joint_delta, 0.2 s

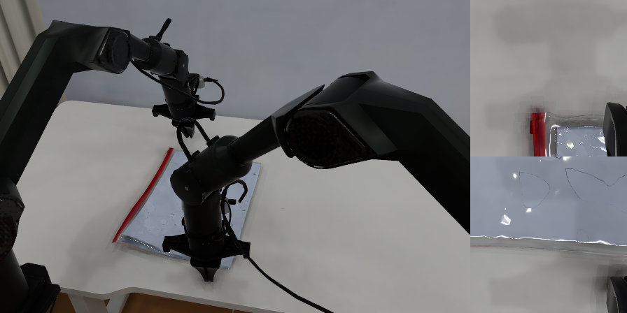R joints 64 150 -99 -2 44 61, 197 97 19, 0 -2 -100, 10 -100 2, 0. L joints -7 151 -115 2 38 -9, 552 235 59, 28 -4 -96, 0 -100 4, 0. Camera -227 -35 635, 77 15 -62, 20 -98 0

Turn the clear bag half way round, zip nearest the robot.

R502499484506498497500 L494556419505522491500
